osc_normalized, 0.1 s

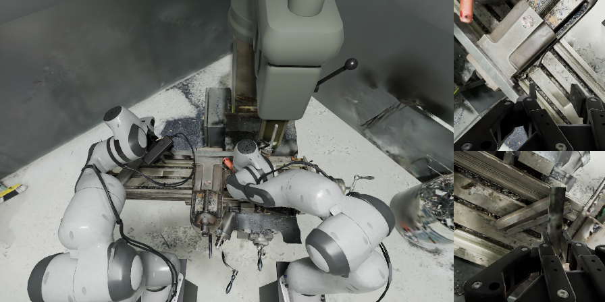R 411 -33 169, 7 1 -100, -44 90 -2, 16. L 436 286 321, 7 -31 -95, -69 67 -27, 43. Camera -86 24 1263, 51 1 -86, 3 -100 1

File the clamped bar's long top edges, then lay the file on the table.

[0.019, 0.086, 0.011, 0.000, 0.004, 0.091, 1.00, 0.031, -0.029, -0.039, -0.049, 0.053, 0.062, 0.01]
